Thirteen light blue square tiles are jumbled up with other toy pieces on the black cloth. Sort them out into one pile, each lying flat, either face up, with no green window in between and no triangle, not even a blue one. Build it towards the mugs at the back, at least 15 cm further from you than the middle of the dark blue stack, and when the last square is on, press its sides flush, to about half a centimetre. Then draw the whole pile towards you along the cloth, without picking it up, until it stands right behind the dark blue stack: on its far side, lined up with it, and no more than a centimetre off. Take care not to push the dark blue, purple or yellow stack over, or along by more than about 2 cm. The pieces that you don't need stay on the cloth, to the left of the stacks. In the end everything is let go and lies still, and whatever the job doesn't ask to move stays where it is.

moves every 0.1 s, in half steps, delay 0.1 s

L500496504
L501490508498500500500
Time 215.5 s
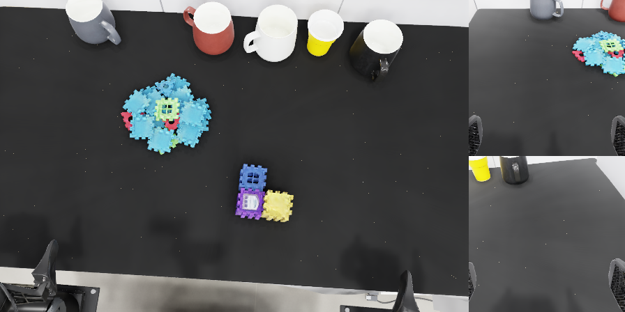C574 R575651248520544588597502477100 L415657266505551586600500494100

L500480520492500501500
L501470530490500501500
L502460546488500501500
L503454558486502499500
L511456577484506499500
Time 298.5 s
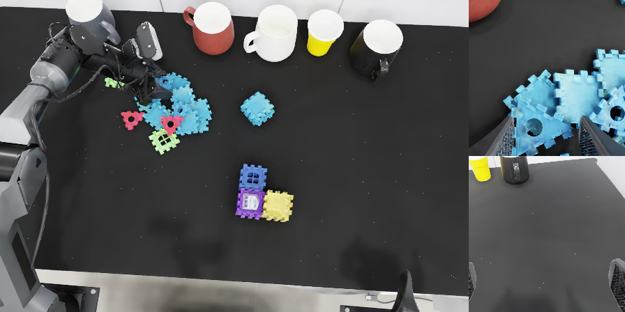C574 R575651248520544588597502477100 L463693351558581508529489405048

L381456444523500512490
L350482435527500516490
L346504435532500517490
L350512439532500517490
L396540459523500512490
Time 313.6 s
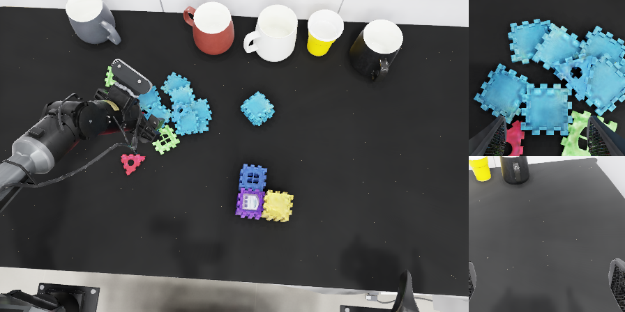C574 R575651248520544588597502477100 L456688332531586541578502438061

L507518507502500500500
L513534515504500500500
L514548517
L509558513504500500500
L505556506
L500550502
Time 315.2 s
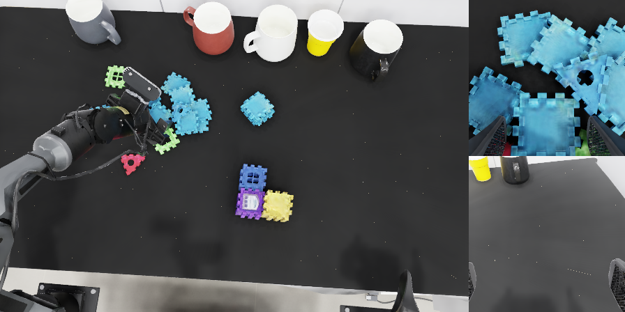C574 R575651248520544588597502477100 L458698335532584544578503437061

hold
L500500500498500500480
L500500500498500500480
L500500500500500500488
L500500500500500500493
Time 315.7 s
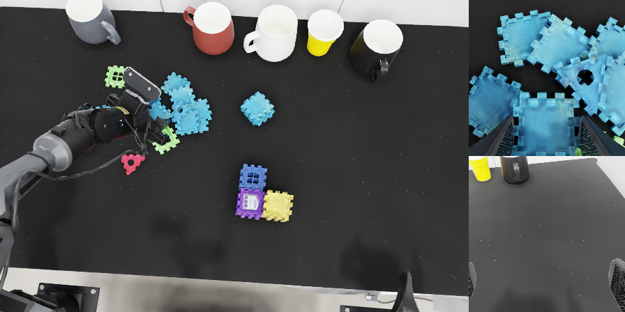C574 R575651248520544588597502477100 L458699335532584544578503437049

L500500500500500500493
L500500500500500500493
L500480500
L500460500
L526440500498504500490
L553424503500508500490
L597438506500516500490
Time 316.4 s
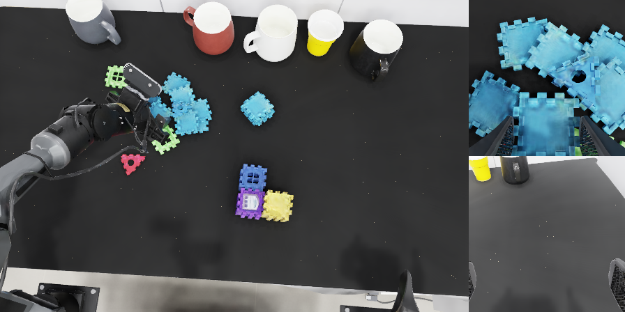C574 R575651248520544588597502477100 L461693335532585542577502436049

L625458505500520500490
L637478504498522498490
L633490502496522500490
L613492502496518500490
L595490502496516500490
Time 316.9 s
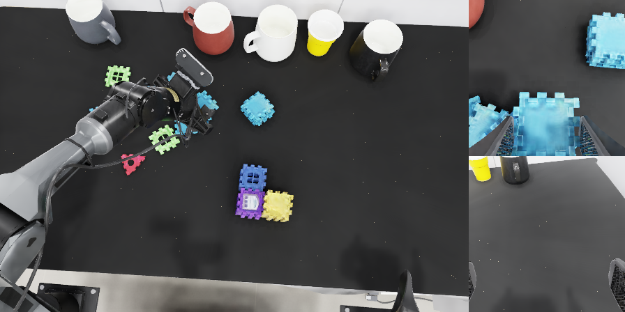C574 R575651248520544588597502477100 L488688336539585535566501425049

L566492502498512500490
L546492502498508500490
L524494502
L510494501
L504494502
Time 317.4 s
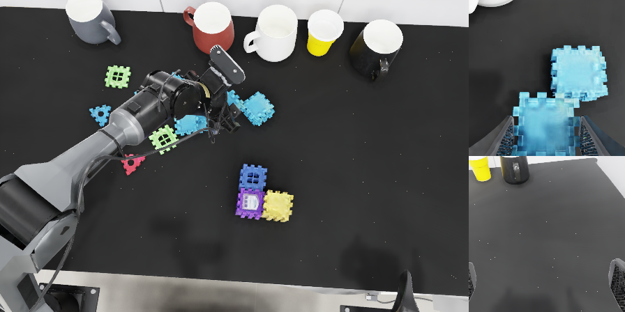C574 R575651248520544588597502477100 L497688336540586531561500421049

L502492502
L502492502
L502492502
L502494502
L502496500
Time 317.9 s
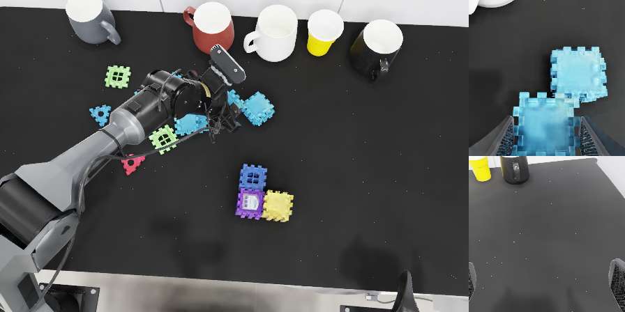C574 R575651248520544588597502477100 L497687337540586532561500421049

hold
hold
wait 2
L524500504
L549502506
L571508508
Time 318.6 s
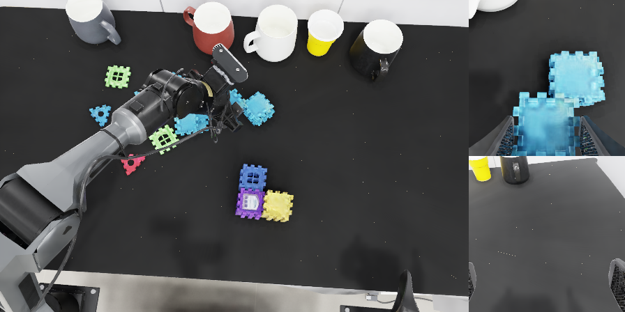C574 R575651248520544588597502477100 L501686337541585532561500421049

L577516507
L557522505
L534524503
L512526501
L502524502
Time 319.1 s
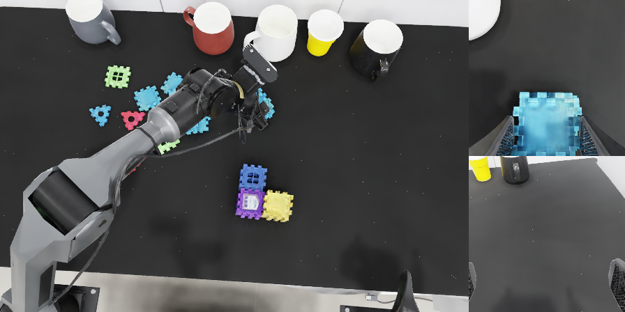C574 R575651248520544588597502477100 L512690338540586532561500421049

L500516502
L500512502
L500512502500500500518
L500512500500500500518
L498510500500500500513
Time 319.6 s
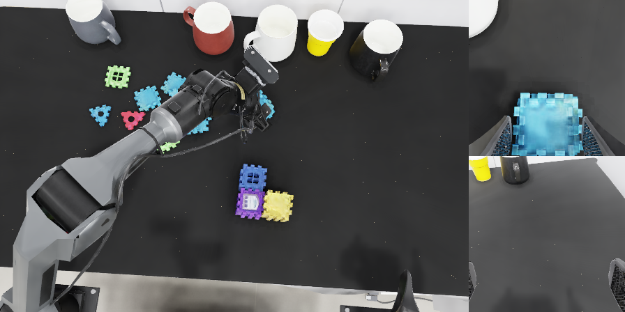C574 R575651248520544588597502477100 L512691338541586532561501421064

L498508500
L498506500
hold
hold
L494482501
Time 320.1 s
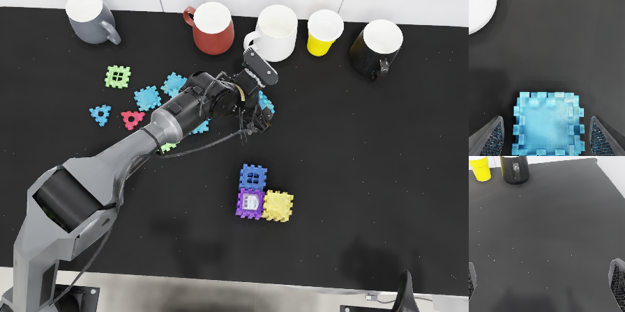C574 R575651248520544588597502477100 L512692338540586532561501421065

L488462501
L440458507500506500500
L397456513502510498500
L359470520502514498500
L345488522500516496500
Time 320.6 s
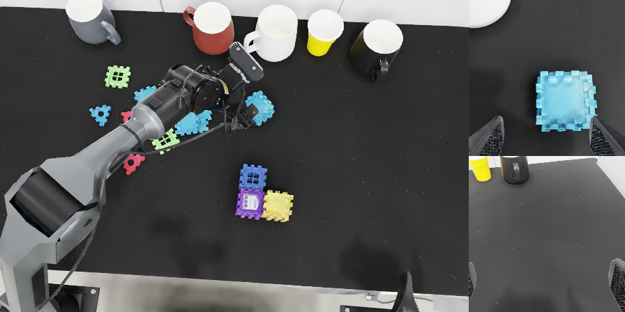C574 R575651248520544588597502477100 L495688340541586529557500418065

L345496520500518496500
L345498518501520494500
L353498513501520494500
L358498508499520494500
L382496504500518496500
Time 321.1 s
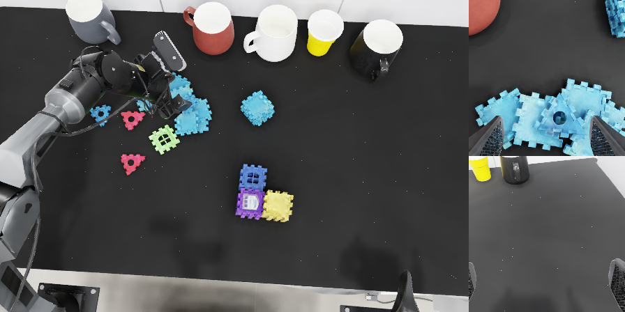C574 R575651248520544588597502477100 L465689345546585525549499413065

L402496503498516496500
L432494498498512496500
L453494496498510496500
L480492498500508496500
L494492497500506496500
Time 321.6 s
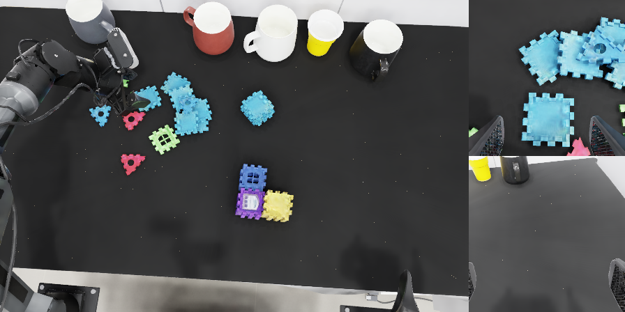C574 R575651248520544588597502477100 L449689346548585522543499410065

L502492498
L504492498
L504492498
L504492498
L504494500
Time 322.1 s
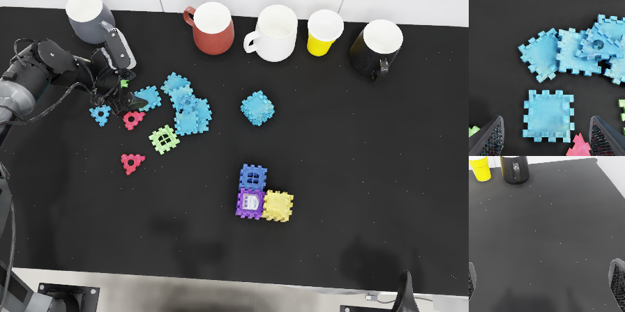C574 R575651248520544588597502477100 L450689345549585521541499409065

L502496500
hold
hold
hold
L508520503
L517540507498500498500
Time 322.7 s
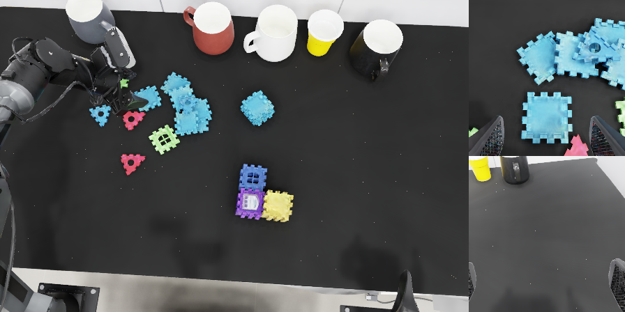C574 R575651248520544588597502477100 L450689345550584520541498409065

L519554506
L518558504
L514550501
L510544499
L506528497
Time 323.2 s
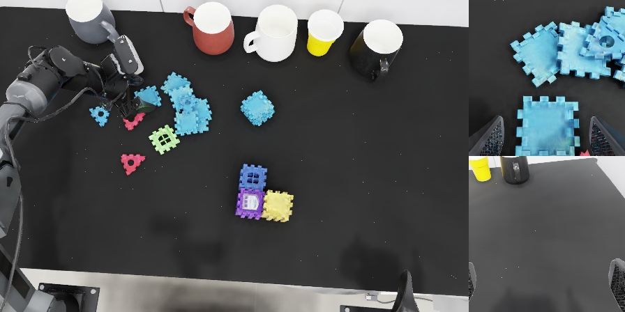C574 R575651248520544588597502477100 L452698346551584519541496409065

L506516497
L506508497
L504506496
L504506496
L504506496
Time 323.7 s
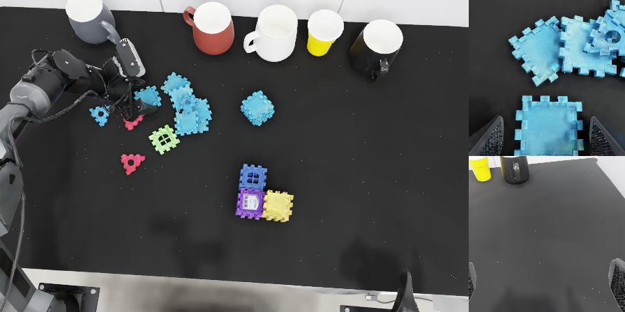C574 R575651248520544588597502477100 L452700346551584519541496409065

L504506498
L504504496
L502504496
L502504496
L500504496
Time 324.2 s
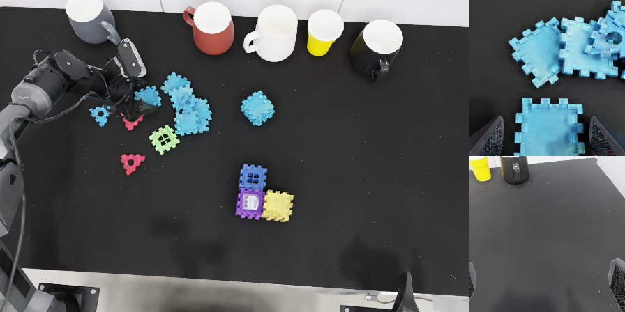C574 R575651248520544588597502477100 L453700347551584521542497409065

L500504496
L500504496
L500504498
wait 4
L500502498500500500476
L500502498500500500476
L500502498500500498486
L500502496498500498493
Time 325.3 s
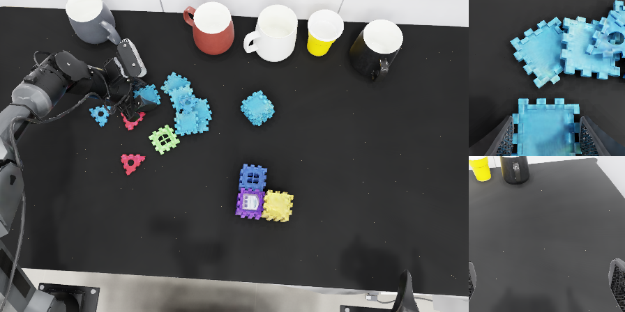C574 R575651248520544588597502477100 L453700347551584521542498409049

L500502498498500500493
L500502498498500500493
L500478498
L500454498
L535434491500494500490
L570416492504490502490
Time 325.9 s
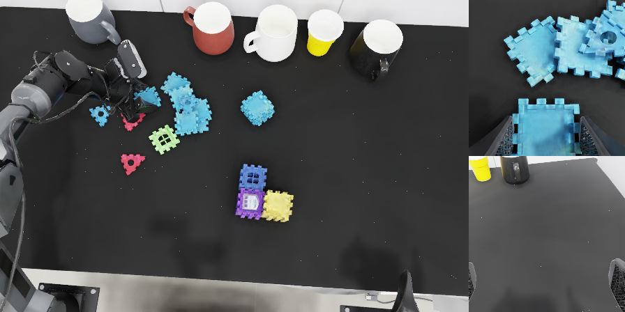C574 R575651248520544588597502477100 L455697344550585517542493410049

L618418492510482503490
L644432491512476503490
L652444493512472503490
L650448495514472501490
L629448503514474499490
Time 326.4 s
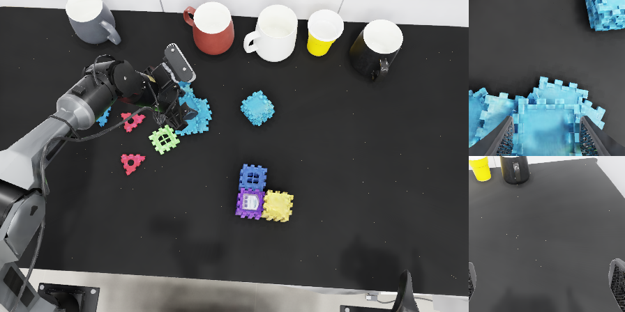C574 R575651248520544588597502477100 L481691337544587522552496414049

L609456506512476497490
L579462511512482497490
L558464515512486497490
L534464519512490495490
L518464521511494493490
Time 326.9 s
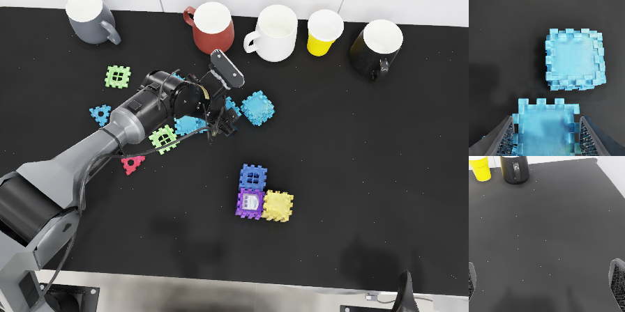C574 R575651248520544588597502477100 L497690334538588527560499420049

L510466521509496493490
L510466521511496493490
L510466521511496493490
L508466521511498493490
L508468517510498495490
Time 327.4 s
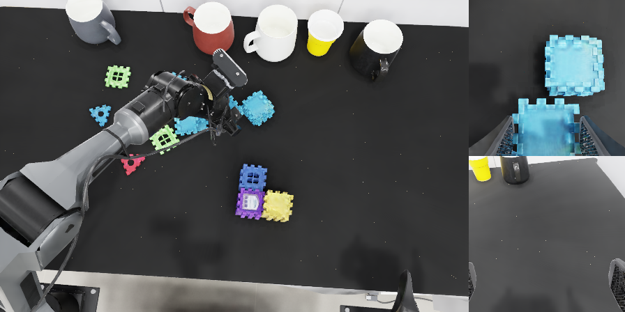C574 R575651248520544588597502477100 L497689335539587529561499421049

L505474512508500495490
L503482508
L502490504
L500496502
hold
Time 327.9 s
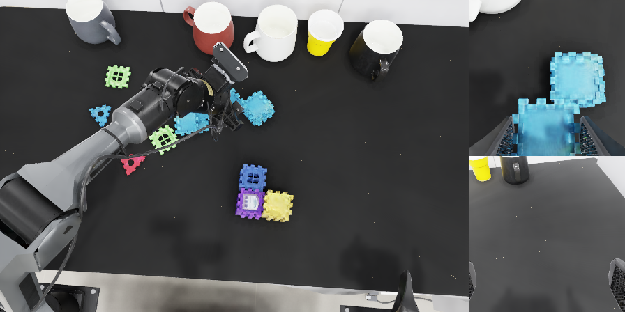C574 R575651248520544588597502477100 L498686337540586532562501421049

hold
L524502502
L549504504
L571512504
L580526501494502505490
L558536497493500507490
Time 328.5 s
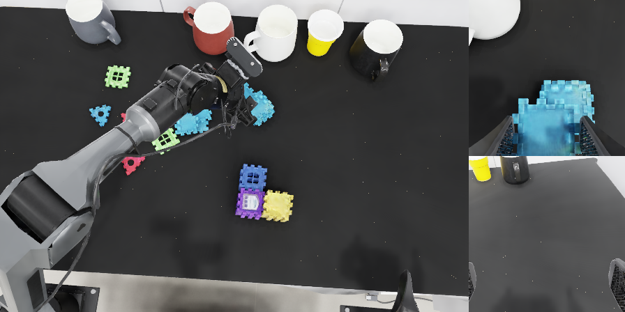C574 R575651248520544588597502477100 L509685339543584534561501421049

L534538495493500507490
L510540495494498505490
L502538496496498504490
L500530496
L499526494
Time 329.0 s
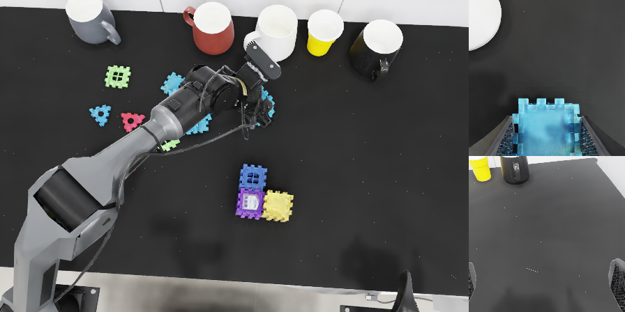C574 R575651248520544588597502477100 L513688339542585533561501421049

L497524494496500502518
L497522492496500502518
L497522494496500504513
L497520494
L497516494
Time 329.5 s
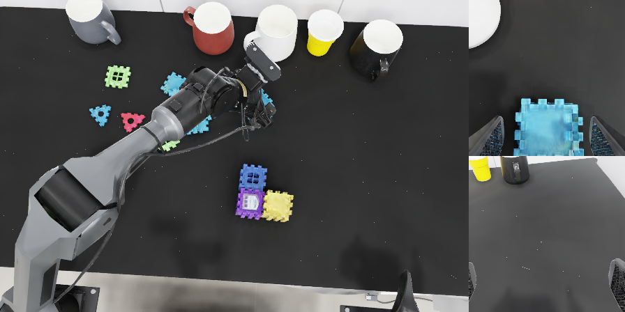C574 R575651248520544588597502477100 L513690339541585533561501421065

L499512494
L500508496
L496486498498496500500
L490464499498492500500
L468460499502470502495
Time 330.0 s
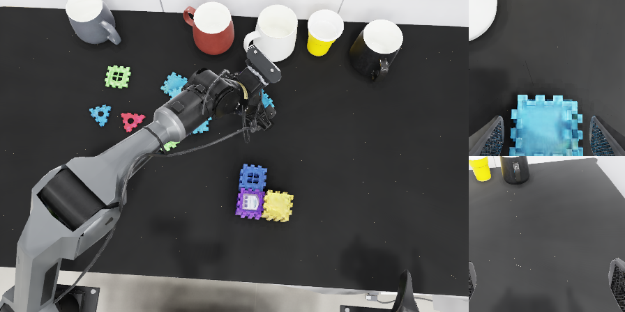C574 R575651248520544588597502477100 L512690338538587532564501423065

L450456502506448499495
L434466504508430499500
L426478504510420499500
L420484507510416499500
L418486505512416499500
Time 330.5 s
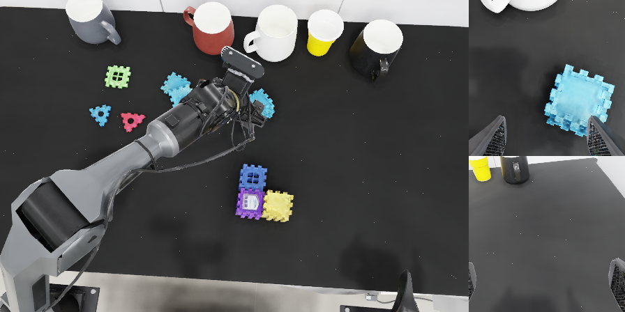C574 R575651248520544588597502477100 L500687338518586548590505457061

L416490503510414501500
L414494502510414501500
L416494499508418501500
L418498499508420503500
L428502498506432503500
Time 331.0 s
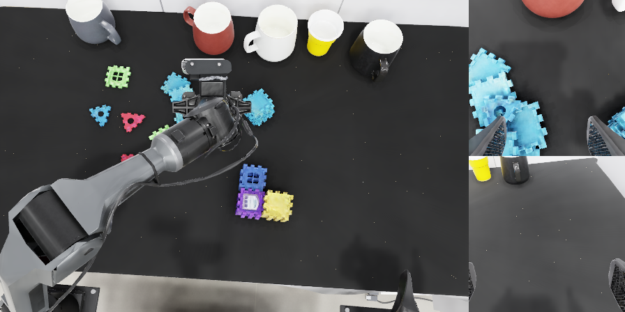C574 R575651248520544588597502477100 L484686338487582555599507512061

L438502499506442503500
L458498500504458502500
L468494503504468502500
L478494504502482502500
L484494505502490502500
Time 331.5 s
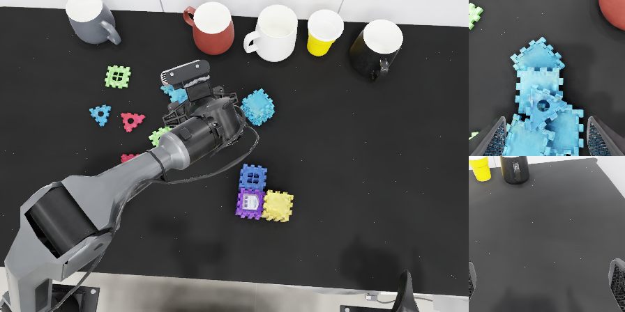C574 R575651248520544588597502477100 L476687337471581551591508540061

L490494505
L493494507
L491494507
L491494507
L492494505
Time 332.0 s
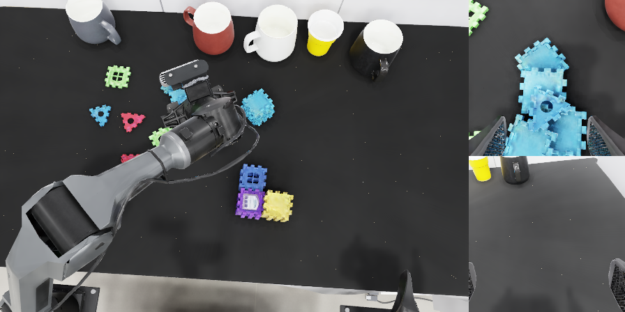C574 R575651248520544588597502477100 L476687337470580551591508541061

L496496502
L496498502
hold
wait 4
L497514516489500493500
L495528533479500488500
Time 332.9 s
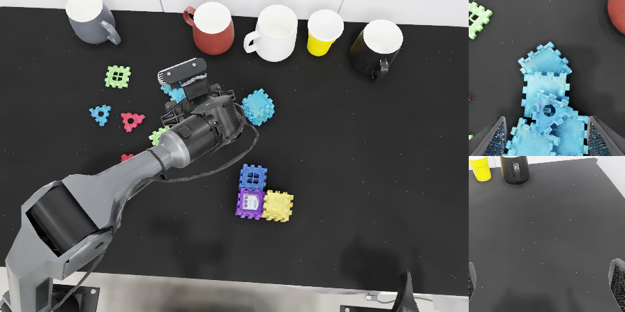C574 R575651248520544588597502477100 L475687338469580551590508542061

L493544535475500486500
L496554524477502486500
L505552508485504491500
L512544497492504495500
L514526495498504496500
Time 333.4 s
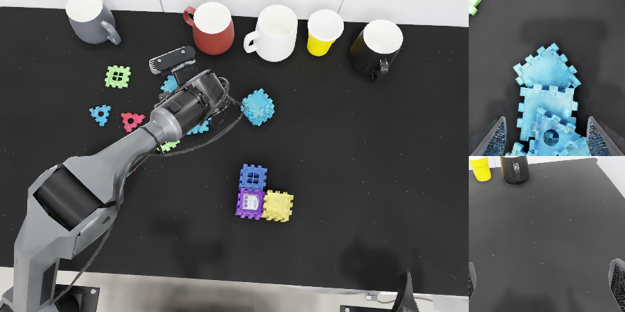C574 R575651248520544588597502477100 L472695344473588540590508543061

L509518493
L509512493
L509510493
L510508495
L510508495
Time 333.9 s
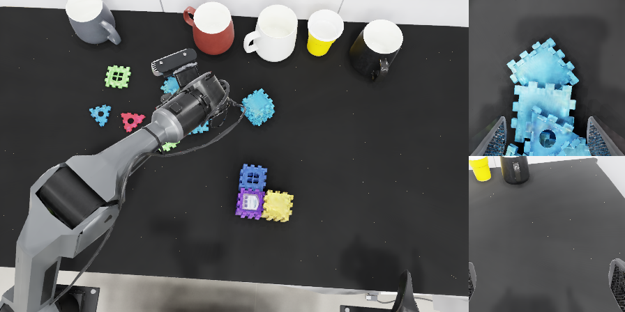C574 R575651248520544588597502477100 L472696344473588540590508543061

L508506495
L505506493
L504504496
L504502498
hold
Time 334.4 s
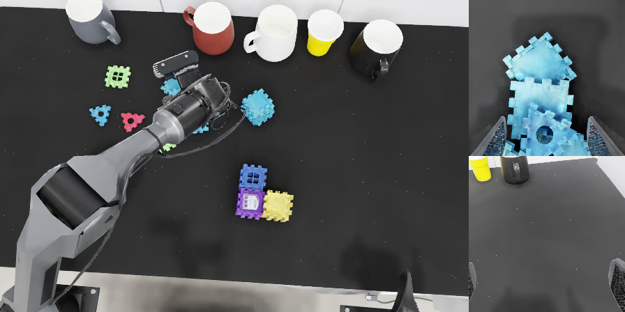C574 R575651248520544588597502477100 L473697343474588539590508542061

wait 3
L500496502
L500496502
L500496502500500498472
L500496502500502498472
L500498502500502500483
L498498502500500500491
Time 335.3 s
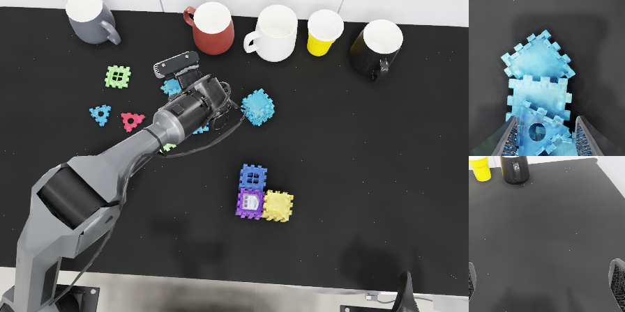C574 R575651248520544588597502477100 L474697343475589539590508542043

L498496500500500500491
L498498500500500500491
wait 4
L498476500
L500454498
L503448468502526498490
L504450435504548498490
L512472405506570497490
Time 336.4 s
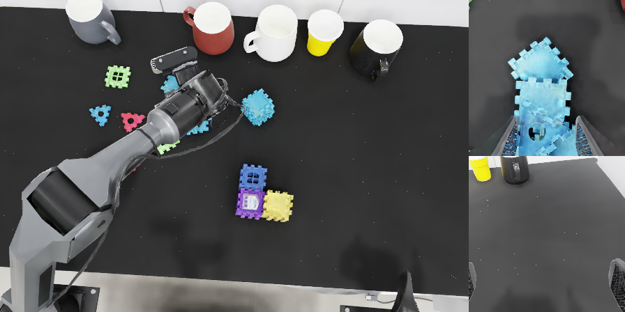C574 R575651248520544588597502477100 L473690339479589541594507533043

L523490396508582497490
L525498391510588497490
L523498392512590497490
L521502396512586495490
L521508400510582495490
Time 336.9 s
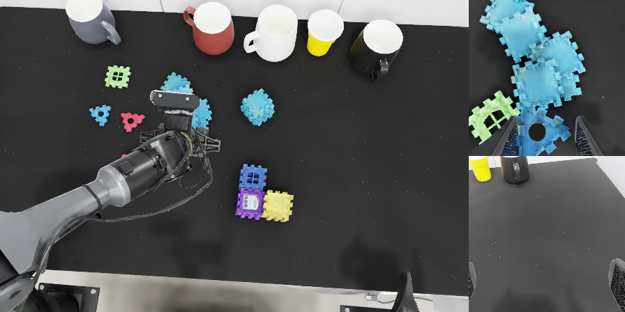C574 R575651248520544588597502477100 L475688316509587548597503476043

L518536428508560497490
L514562453506538497490
L512564477502518498490
L509554489502510498490
L507534493500504500517
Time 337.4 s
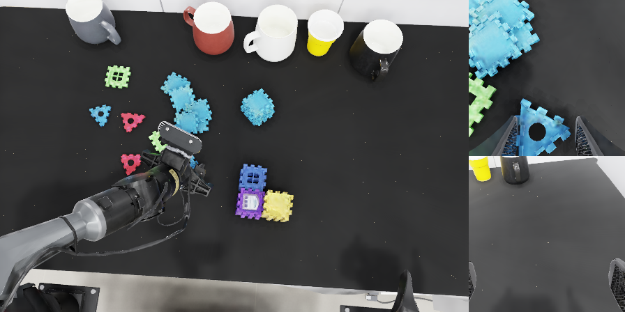C574 R575651248520544588597502477100 L477697307524585547587503451043

L503522494500502500517
L501514494498502500512
L501512494
L501512494
L501512494
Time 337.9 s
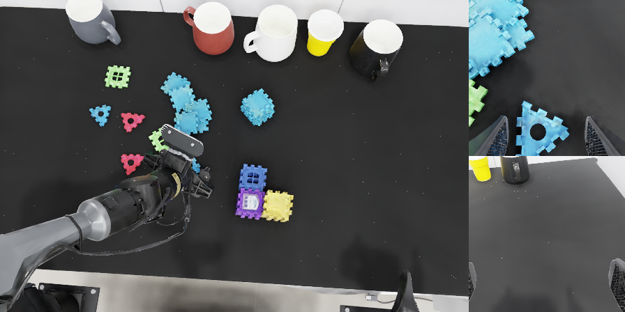C574 R575651248520544588597502477100 L478698307525584548587503450058

L500486496
L500458498
L495446516502520500507
L494448527506526497507
L493458535506538495500
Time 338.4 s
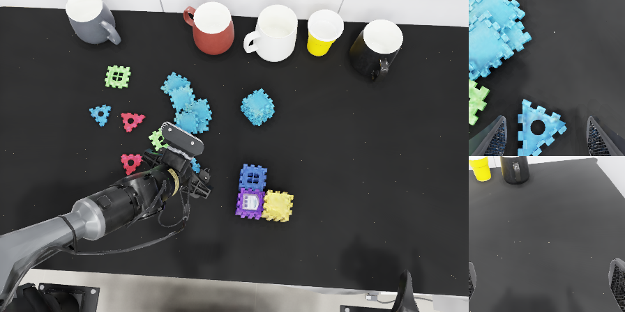C574 R575651248520544588597502477100 L477694308527586544582503443064

L497462536507536493500
L498468540507542493500
L500468544511544491500
L496474551511552491500
L498480544511546493500
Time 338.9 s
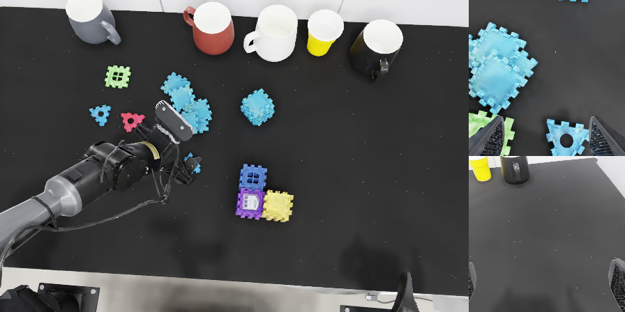C574 R575651248520544588597502477100 L474689317543582536561503421064

L494484551511560493500
L491484559511570491500
L491482559511574491500
L492482551509568491500
L497486532505550493500
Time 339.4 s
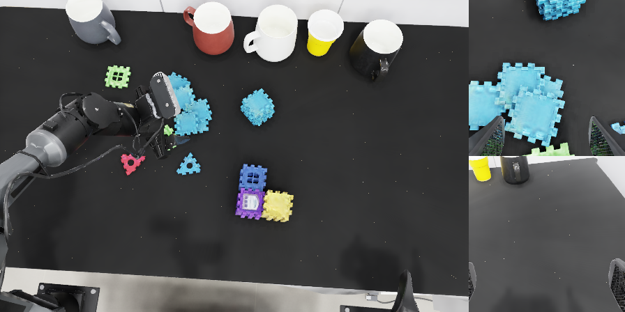C574 R575651248520544588597502477100 L472688328558579521526507404064

L498488520503536494500
L501490508501520494500
L504490502502512496500
L504490500500506496500
L504490500
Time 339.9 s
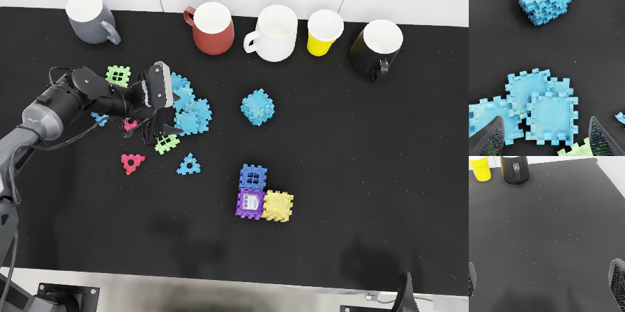C574 R575651248520544588597502477100 L471688330562578513511508401064

L504490500
L504492502
L502492502
L502496500
hold
